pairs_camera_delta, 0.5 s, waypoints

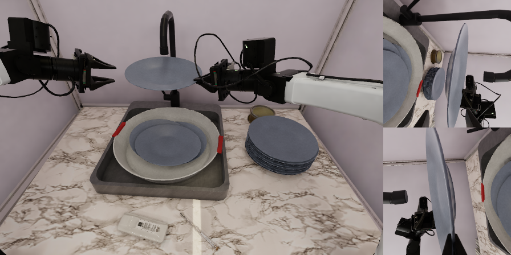R 19 -144 576, -85 -13 51, 19 82 54, 3. L -238 -159 562, 77 -9 64, 30 -83 -47, 38. Camera 563, 2 -77 -64

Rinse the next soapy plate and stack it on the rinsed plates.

R: position x=+0 y=+10 z=+10 rotation rx=-1.1 ry=+0.6 rz=-0.8 grip=-3 | L: grip=+1
